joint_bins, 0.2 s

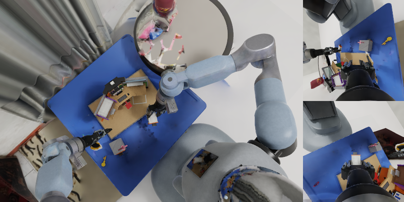R joints -8 42 -51 107 -16 4 -55, 335 -29 96, -5 45 -89, 55 76 36, 45. L joints -47 -58 134 -78 46 -36 -40, 439 168 137, -16 -61 -78, 19 76 -63, 36. Camera 267 52 1304, 10 -11 -99, -73 -69 0

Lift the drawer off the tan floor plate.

121 107 134 138 122 148 159 0 122 135 131 113 97 125 147 90
